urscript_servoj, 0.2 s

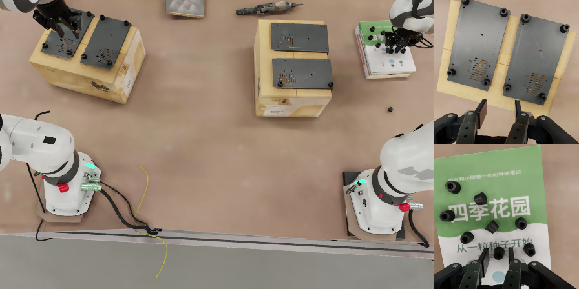R joints -6 20 -5 -126 4 146 -14, 542 -627 71, 0 0 -100, 2 -100 0, 32. L joints -9 -30 5 -148 3 118 -6, 378 509 294, 0 0 -100, 2 -100 0, 44. Camera -278 22 1205, 33 1 -94, 5 -100 1
servoj([-0.0991, 0.3531, -0.0884, -2.2031, 0.0701, 2.5473, -0.2358]) # right
rq_move(162) # right
servoj([-0.1580, -0.5163, 0.0863, -2.5797, 0.0570, 2.0562, -0.1110]) # left
rq_move(126) # left

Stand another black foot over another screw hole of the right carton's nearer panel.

servoj([-0.1000, 0.3585, -0.0873, -2.2035, 0.0709, 2.5538, -0.2392]) # right
rq_move(160) # right
rq_move(128) # left
